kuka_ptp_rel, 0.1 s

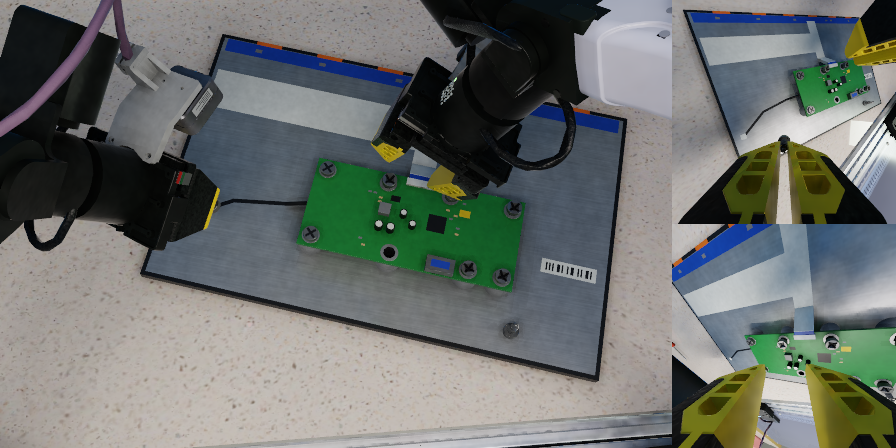R joints 30 100 70 -47 -15 64, 281 -76 88, 4 34 -94, -49 -81 -31, 40. L joints -22 79 47 -31 23 0, 254 114 104, 20 -53 -82, -56 -75 35, 6. Camera -19 31 711, 37 -5 -93, -8 -100 2

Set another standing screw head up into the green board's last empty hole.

R: PTP_REL {A1 -1.55, A2 -1.72, A3 -2.10, A4 2.92, A5 -3.10, A6 -1.20}
R: GRIP(40.3)
L: PTP_REL {A1 0.99, A2 1.33, A3 1.22, A4 0.94, A5 3.31, A6 -2.25}
L: GRIP(0.0)
